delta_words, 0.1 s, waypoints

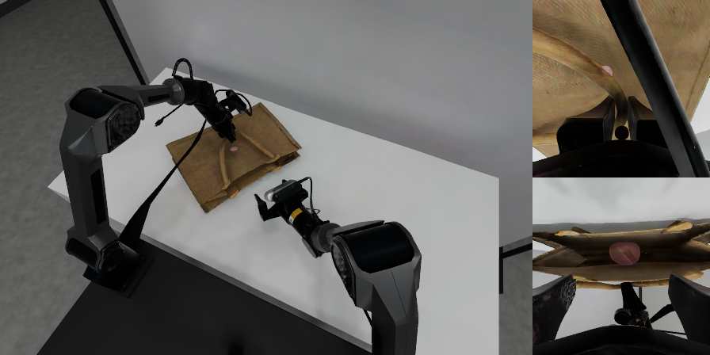R 18 682 359, -47 41 78, -86 -1 -51, 87. L -114 664 557, 24 95 19, -52 -4 86, 13. Camera 779, 0 86 51, 100 0 0

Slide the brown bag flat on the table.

R right 1 tipaway 0 open 1 L left 1 down 20 away 7 tipnear 2 cw 1 tipright 2 close 7
